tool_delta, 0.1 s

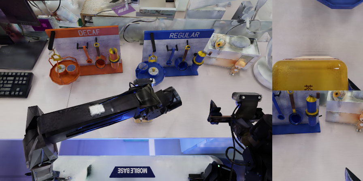R 324 507 232, 0 42 91, 100 0 0, 87. L 43 579 253, -3 88 48, 100 -1 9, 83. Camera 716, 2 88 48, 100 -2 0

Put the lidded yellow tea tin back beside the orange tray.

R500500500500500500501 L513476482503503500486
